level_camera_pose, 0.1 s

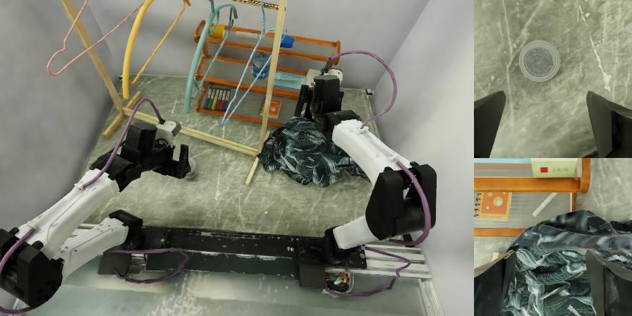R 262 644 584, 16 52 84, 98 2 -20, 74. L -181 715 415, 41 68 60, 89 -17 -42, 87. Camera 841, 1 85 52, 100 -1 0
R566661396516552584598502480074 L455679354541568560589483458087

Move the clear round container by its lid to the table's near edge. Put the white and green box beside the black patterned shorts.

R567654405514542590599502483068 L454682354536572559589492455087
